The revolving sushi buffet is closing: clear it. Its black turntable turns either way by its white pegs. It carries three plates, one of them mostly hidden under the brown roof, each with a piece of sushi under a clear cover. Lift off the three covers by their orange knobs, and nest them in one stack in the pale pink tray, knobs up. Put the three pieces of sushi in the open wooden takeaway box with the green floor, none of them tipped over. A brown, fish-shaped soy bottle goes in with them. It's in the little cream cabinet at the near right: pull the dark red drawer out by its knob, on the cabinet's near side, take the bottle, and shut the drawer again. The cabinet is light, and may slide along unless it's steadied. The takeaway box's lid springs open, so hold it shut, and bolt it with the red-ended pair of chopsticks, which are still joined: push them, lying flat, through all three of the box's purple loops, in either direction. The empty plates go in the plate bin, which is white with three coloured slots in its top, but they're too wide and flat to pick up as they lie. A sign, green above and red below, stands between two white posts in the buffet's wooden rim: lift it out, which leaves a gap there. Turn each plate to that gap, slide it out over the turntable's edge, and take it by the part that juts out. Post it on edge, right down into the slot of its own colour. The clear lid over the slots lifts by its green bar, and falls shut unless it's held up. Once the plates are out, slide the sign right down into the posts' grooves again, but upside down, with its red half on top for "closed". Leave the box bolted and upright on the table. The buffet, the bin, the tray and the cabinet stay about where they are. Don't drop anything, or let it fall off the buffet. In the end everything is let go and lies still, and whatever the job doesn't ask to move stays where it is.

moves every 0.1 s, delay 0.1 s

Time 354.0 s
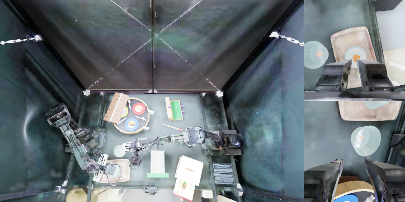C565 R456780291458591499590542508035 L431771258534593491519502598007

R489516499
R491513499
R492511499
R492510500
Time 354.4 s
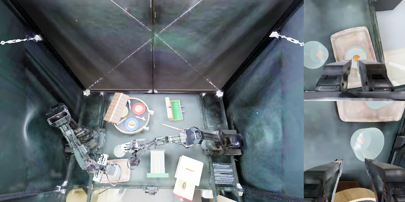C565 R453786291458591498590542508035 L431771258534593491519502598007

R493509499
R493508499
R494509500
R494507499
